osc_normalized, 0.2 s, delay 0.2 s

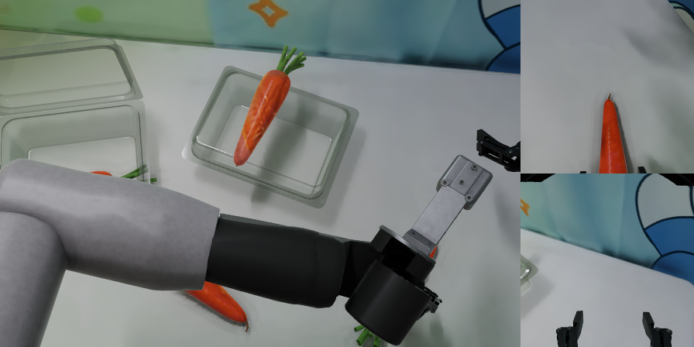R 465 -313 144, 77 24 -59, 27 -96 -4, 70. L 285 -176 60, 21 -27 -94, -61 -79 9, 61. Camera 107 10 836, 39 1 -92, 1 -100 0

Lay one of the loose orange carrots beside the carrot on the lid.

[0.000, 0.000, 0.000, 0.000, 0.000, 0.000, -1.00, 0.014, -0.019, -0.069, -0.002, 0.002, 0.004, -0.73]
